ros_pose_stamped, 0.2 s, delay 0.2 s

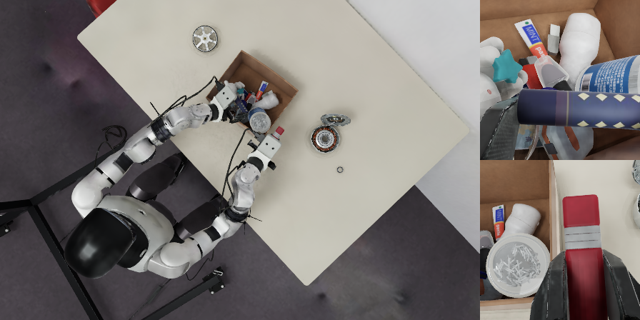R 441 -163 170, 87 1 -49, 0 -100 -1, 21. L 470 -17 112, 67 -42 -61, -34 -91 24, 66. Camera 295 -150 1186, 4 3 -100, 60 -80 0
right_pose: {position: {x: 0.4409, y: -0.1631, z: 0.1697}, orientation: {x: -0.863, y: 0.003, z: -0.504, w: 0.006}}
right_gripper: {position: 0.0205}
left_pose: {position: {x: 0.4697, y: -0.0172, z: 0.1115}, orientation: {x: 0.892, y: -0.109, z: 0.399, w: 0.186}}
left_gripper: {position: 0.0664}

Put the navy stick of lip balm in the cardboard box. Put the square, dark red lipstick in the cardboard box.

right_pose: {position: {x: 0.4466, y: -0.1503, z: 0.1818}, orientation: {x: -0.858, y: -0.014, z: -0.513, w: 0.025}}
right_gripper: {position: 0.0000}
left_pose: {position: {x: 0.4708, y: -0.0208, z: 0.1069}, orientation: {x: 0.888, y: -0.120, z: 0.406, w: 0.181}}
left_gripper: {position: 0.0256}
